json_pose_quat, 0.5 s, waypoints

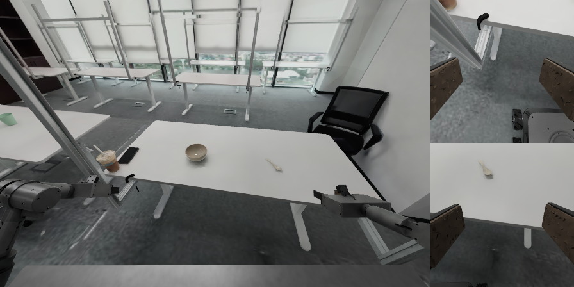R 431 -457 181, 77 -2 -64, -1 -100 2, 78. L 438 453 199, 57 2 -82, 3 -100 0, 78. Base. Camera 79 0 715, 79 0 -61, 0 -100 -1
{"right": {"position": [0.431, -0.457, 0.181], "rotation": [0.012, 0.906, 0.000, 0.424], "gripper": 0.078}, "left": {"position": [0.438, 0.453, 0.199], "rotation": [0.005, -0.954, -0.015, -0.299], "gripper": 0.078}, "base": [0.000, 0.000, 0.000]}

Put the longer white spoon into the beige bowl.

{"right": {"rotation": [0.012, 0.905, 0.000, 0.424]}, "base": [0.009, -0.003, 0.052]}
